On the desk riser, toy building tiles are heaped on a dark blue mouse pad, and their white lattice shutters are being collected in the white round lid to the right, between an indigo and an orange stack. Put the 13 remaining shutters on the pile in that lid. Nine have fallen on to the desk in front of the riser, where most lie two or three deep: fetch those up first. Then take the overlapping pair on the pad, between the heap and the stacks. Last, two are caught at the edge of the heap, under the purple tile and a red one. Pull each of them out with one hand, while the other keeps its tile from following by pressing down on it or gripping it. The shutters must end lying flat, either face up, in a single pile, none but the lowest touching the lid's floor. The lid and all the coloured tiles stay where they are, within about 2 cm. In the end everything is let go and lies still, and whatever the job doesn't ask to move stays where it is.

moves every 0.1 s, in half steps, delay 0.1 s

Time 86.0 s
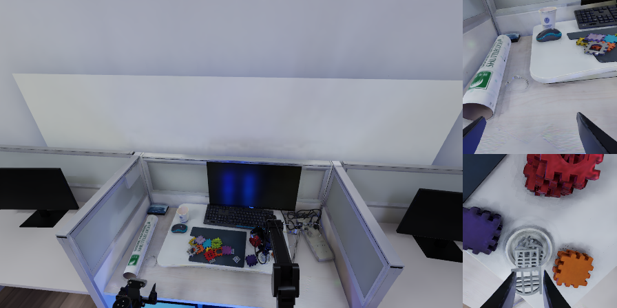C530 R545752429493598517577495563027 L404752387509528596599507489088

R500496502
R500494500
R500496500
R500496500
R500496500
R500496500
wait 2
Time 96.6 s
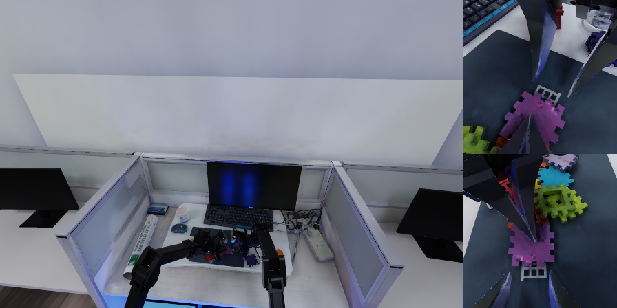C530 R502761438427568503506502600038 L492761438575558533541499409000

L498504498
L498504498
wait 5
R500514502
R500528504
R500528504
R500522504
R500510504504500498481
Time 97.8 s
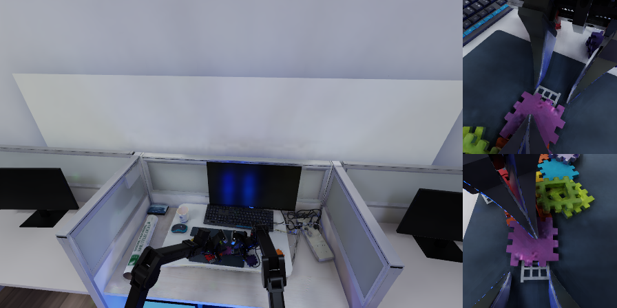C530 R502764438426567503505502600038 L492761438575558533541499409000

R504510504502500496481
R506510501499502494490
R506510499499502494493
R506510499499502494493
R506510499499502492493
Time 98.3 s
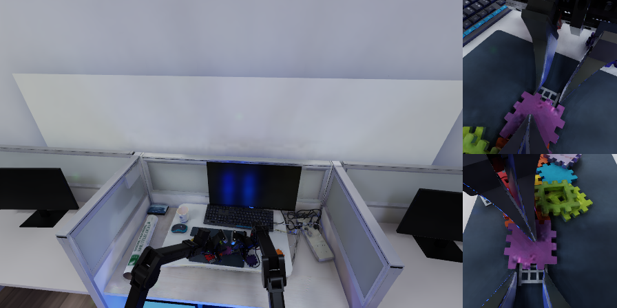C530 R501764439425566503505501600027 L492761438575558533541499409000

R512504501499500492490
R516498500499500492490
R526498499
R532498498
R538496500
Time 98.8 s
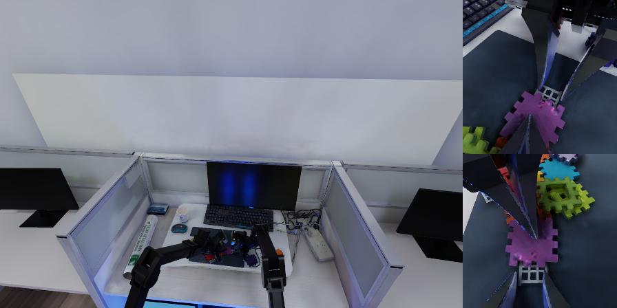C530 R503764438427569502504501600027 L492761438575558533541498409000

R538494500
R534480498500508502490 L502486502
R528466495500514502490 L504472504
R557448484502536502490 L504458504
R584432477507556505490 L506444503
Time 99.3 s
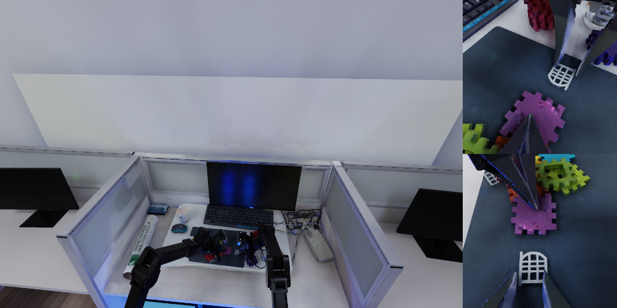C530 R512762434429570506514505599027 L491761438572562532542497409000

R614430475511570505490 L494444501504508496500
R626438476510576503490 L482444498501518492500
R616452475506572503490 L448452486489542493500
R604458476507564505490 L417460477477558496500
R581470483507550505490 L418474471475560497500
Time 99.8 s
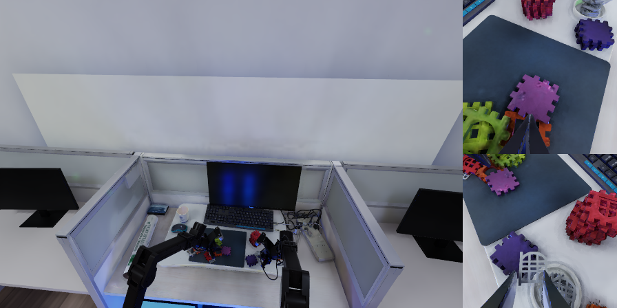C530 R540752425445571545565502576027 L479755436574567511526486405000

R563476489506538503490 L433490463477554496500
R538482498506522503490 L469490471487538493500
R522486502506510503490 L490484483497524490500
R509488505506502501490 L508478497507514487500
R503486506506500501490 L513472505509508487500
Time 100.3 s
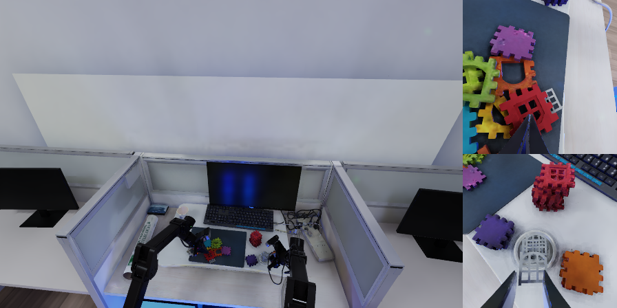C530 R549751423454570554578503563027 L467758431570569482504470405000

R501484506508498501490 L515472510509504487500
R499484506508498501490 L515474510509502487500
R499484506506498501490 L515474510509502487500
R499486508506498501490 L515474512509502487500
R499488506506498503490 L511476509507502489500
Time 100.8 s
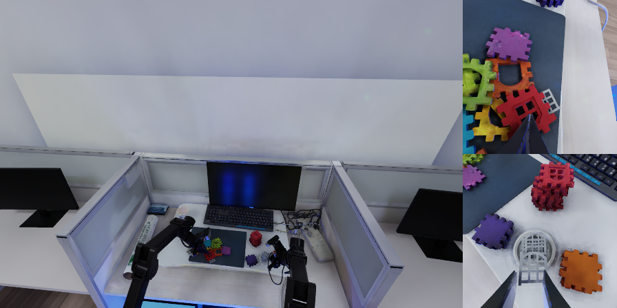C530 R549750423454570555578502563027 L468756432573566482502472404000

R498490504 L507484505505502493500
R498494500 L504490504
L502494504
L500496502
hold
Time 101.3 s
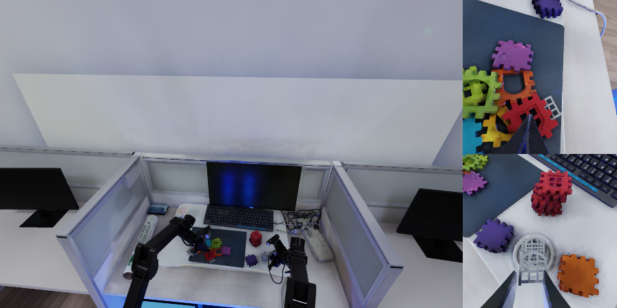C530 R549749424453568556577501564027 L469755432574565483501473404000

hold
R491504513498500498490
R483508524
R481516528
R487524526
R494526521
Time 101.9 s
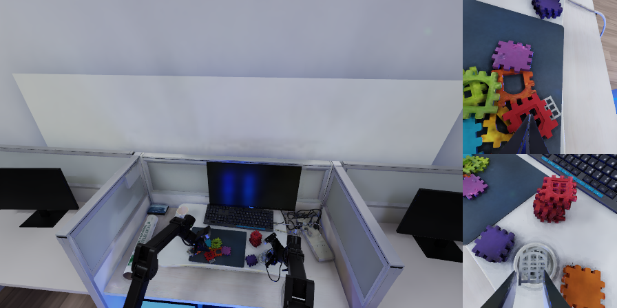C530 R545751427452568555576502565027 L469755432574565483501474404000

R496528517498504496490
R501524508
R502522504
R504514502498502498514
R504510502498502498511
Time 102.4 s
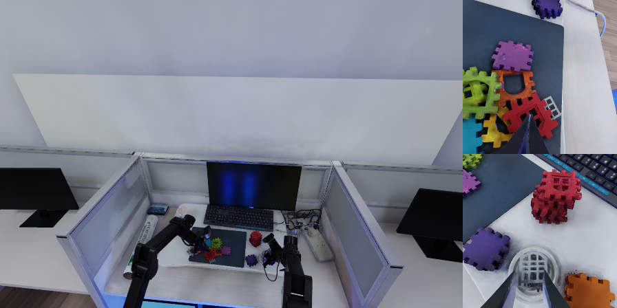C530 R545754429453569555577501564030 L469755432574565483501474404000

R504508502498502498507
R504508502
R504508502
R504504502
R492490499 L502516502
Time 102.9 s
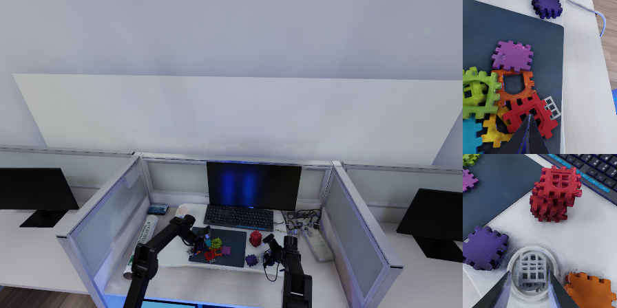C530 R545755429454570555577501564037 L469755432574565483501474404000

R480476498 L502530504
R435466495500506500500 L502538502
R399462495502510500500 L500540502
R369474495502512502500 L500530502
R367486495502514502500 L500518502
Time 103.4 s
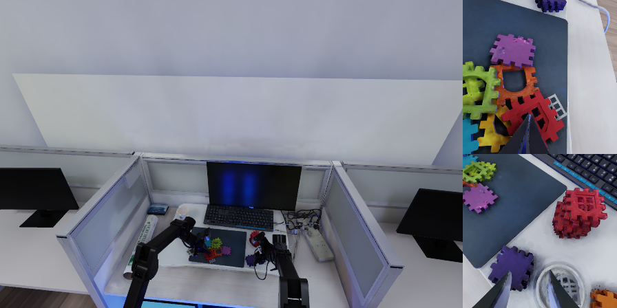C530 R527750428456570556579500562037 L469760433574565483501474403000

R365498495502516502500 L500512500
R365504497502518502500 L500512498
R367514497502518502500 L500512498
R369524499502518502500 L500510500
R383526501502518502500 L500508500
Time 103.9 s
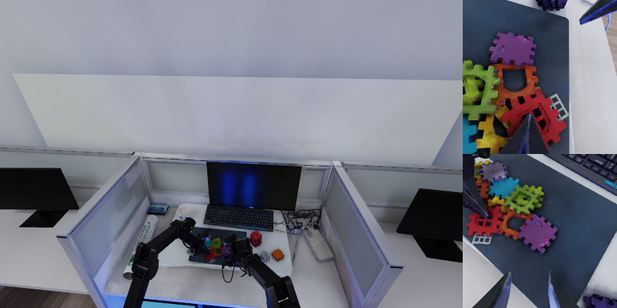C530 R493754426461570560584500555037 L469760433575564483501474403000

R400526503504516502500 L498508500
R428526504504514502500 L496508500
R446524504502510502500 L496508500
R471514507502508502500 L498508502
R485506508504506502500 L498506502
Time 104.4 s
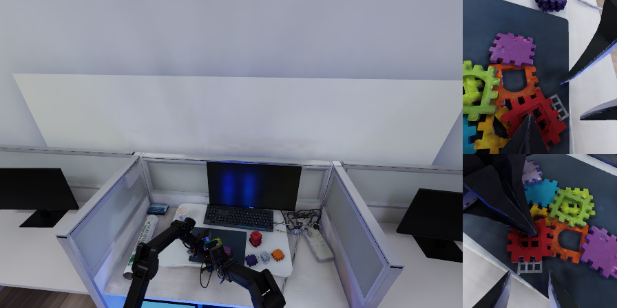C530 R475761425465570562587500549037 L469760433575564483500474403000

R495498507 L496506500
R498496504 L498506500
R500496504 L498506500
R500498504 L498506500
L498504500
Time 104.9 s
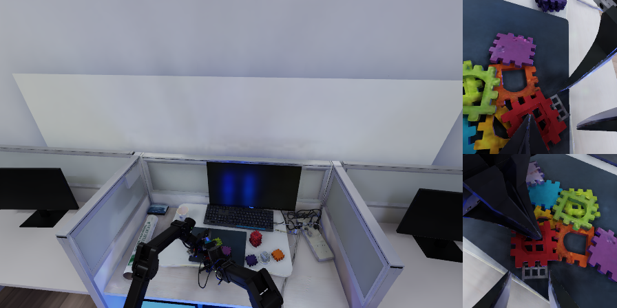C530 R474761426466569564588500547037 L469760433575564483500474404000

L498504500
L498506500
L498506500
L498504500
L498504500
R502512498498496502500 L498506500
R504524498498494502500 L498506500
R502528498498494502500 L498506500
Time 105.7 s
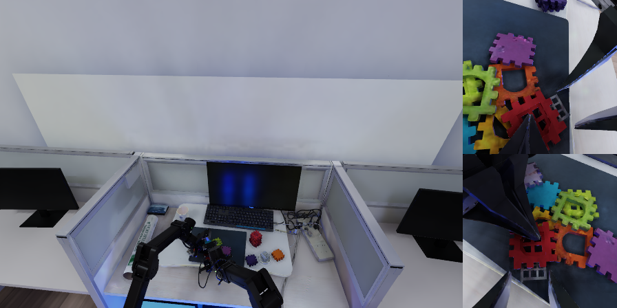C530 R475763426465569563588500548037 L469760433575564483500474404000

R500522500 L498506500
R498510498500498500482 L498504500
R502510498498498498482 L498506500
R502510496498498498490 L498506500
R503510494498498498493 L498506500
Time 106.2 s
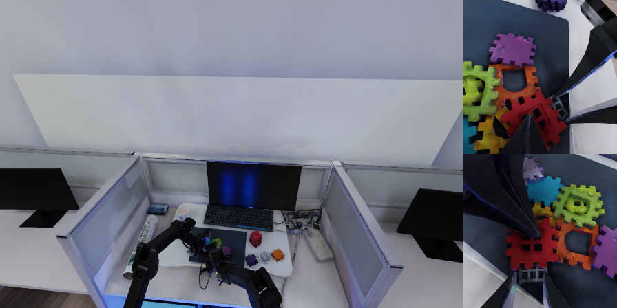C530 R475764426464568564587501549027 L469760433575564483500474403000

R504510496496498498493 L498504500
R503510494496498498493 L496504500
R505504489 L496504500
R506498485 L498506500
R511498477 L496506500
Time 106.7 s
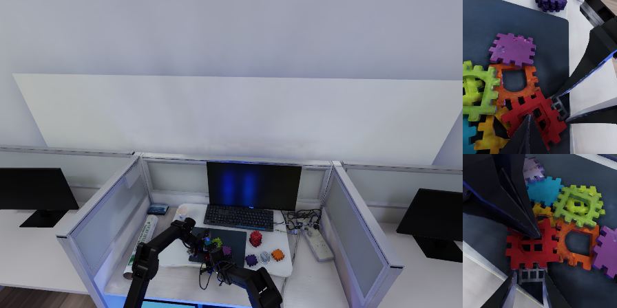C530 R475764426463568564587501549027 L469760433575564483500474403000

R515498472 L496504500
R515496470 L496506500
R513494470 L498504500
R516480482 L502488500
R522466496 L506474499
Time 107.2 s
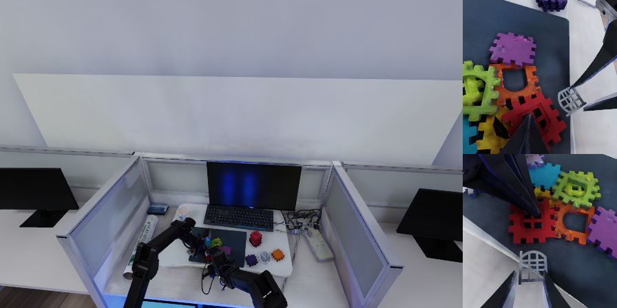C530 R479764419464570562587501550027 L469760433574565483501474403000

R557446504 L506460497
R589434508 L506446497497500494500
R620436509 L507442491499500490530
R627448506 L506446485499502488530
R631460503502496498490 L495442470499502488521
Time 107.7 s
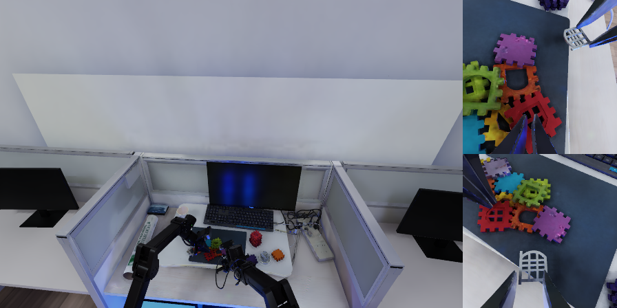C530 R501752421465569563588502547027 L468756432571569484503474403026

R633466503 L485432457499502488500
R633476503 L483438456501502488500
R633480503 L486450461503502488500
R619486503504496500490 L495464476502502486500
R603486505506494499490 L505470487502502486500
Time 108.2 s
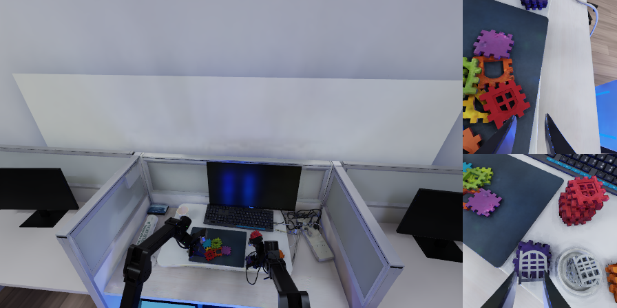C530 R535749422466570563589502546027 L463750424570569483503473404029

R577492505504494502490 L509472495502502486500
R559496505504494502490 L512468497502502486500
R533498504504494502490 L512466497502502486500
R515496504504496500490 L512466497502502486500
R502492504 L512468497502502486500
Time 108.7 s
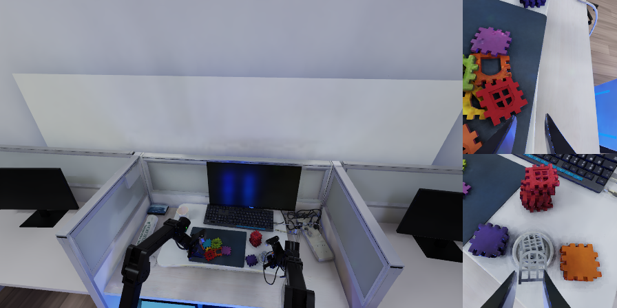C530 R549750422465570563588502548027 L462751423570569483503473404029

R498490504 L512468497502502486500
R498490502 L510474497501502488500
R498490502 L508484497499502494500
R498492502 L504492500
R498492504 L502496500
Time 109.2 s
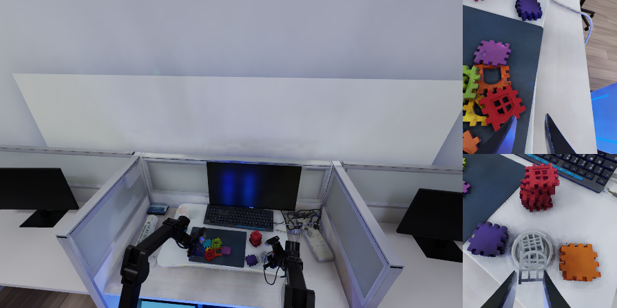C530 R549749422465570563588501548027 L464747423574566484501474403029

R498492502
R498492502
R500494502
R500496502
R500496502
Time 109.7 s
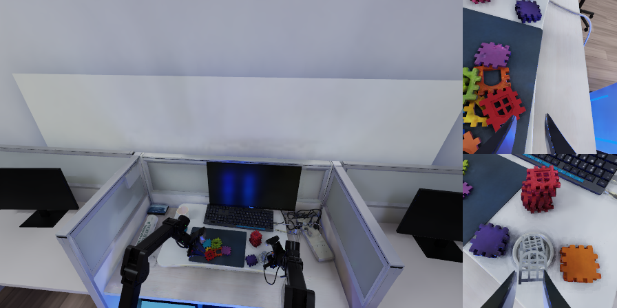C530 R548749423464569563587501549027 L464747423574565483501474403029

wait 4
R491504513
R485506526
R483516530
R489524527496502498490
R494530519
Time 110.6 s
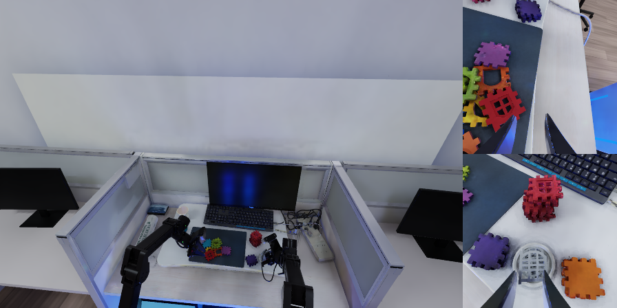C530 R546750428463568563587501550027 L464747423574565483501474403029

R497532512
R501526506
R502524502
R502516500496502498514
R502514500496502500511
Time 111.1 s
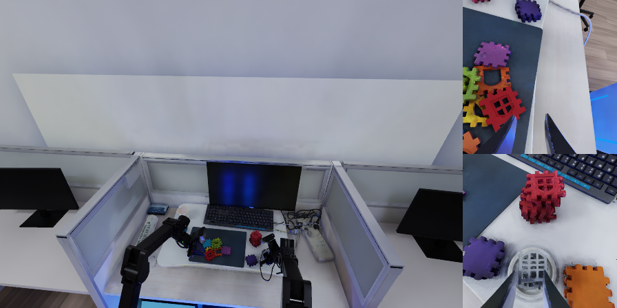C530 R545753429463568563587500550030 L464747423574565483501474403029

R502512498496502500507
R502510498
R502508498
R502508498
R501484492
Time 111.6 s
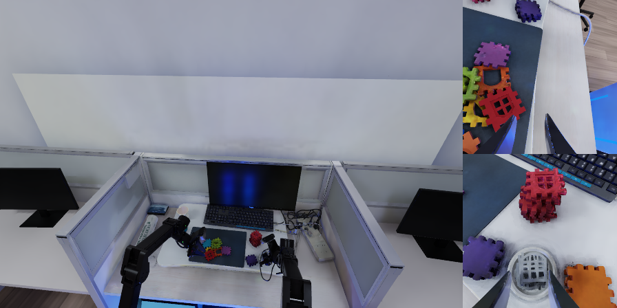C530 R545754429463569563587501550037 L464747423574565483501474403029

R502460484
R501436458
R501430436
R500460444
R498490460
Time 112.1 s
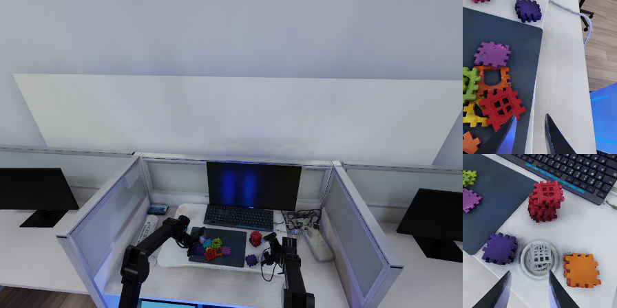C530 R545741421464568564587500548037 L464747423574565483501474403029

R498506478
R497500490
R498498496
R498498496
R498498496
R498498496
hold
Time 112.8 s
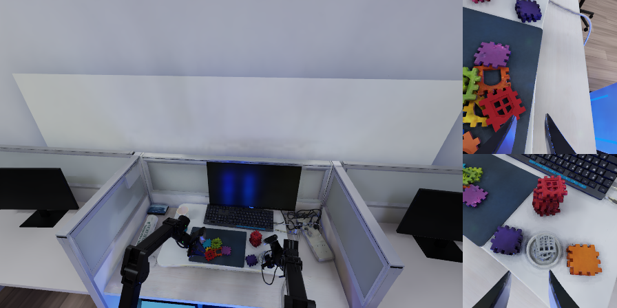C530 R545742418464569562587502549037 L464747423574565483501474403029

hold
hold
hold
hold
hold
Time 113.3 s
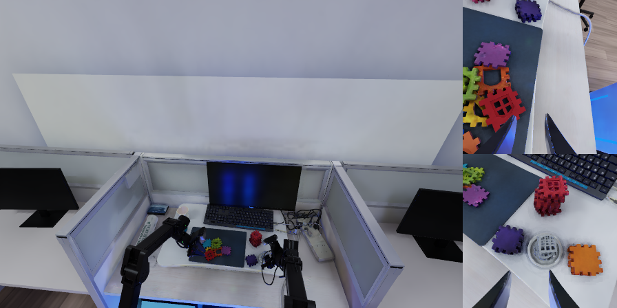C530 R545742418463569562587502549037 L464747423574565483501474403029

hold
hold
hold
hold
hold
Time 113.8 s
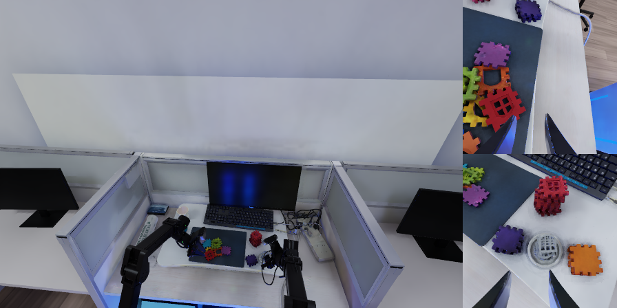C530 R545742418463569562587502549037 L464747423574565483501474403029

hold
hold
hold
hold
hold
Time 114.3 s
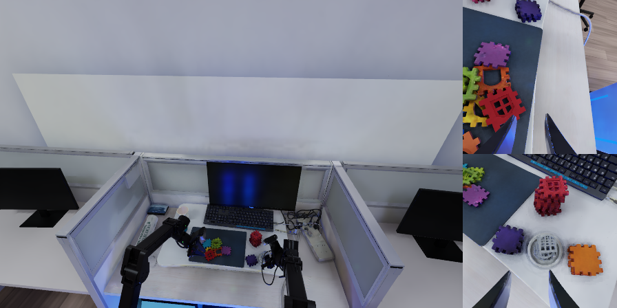C530 R545742418463569562587502549037 L464747423574565483501474403029

done
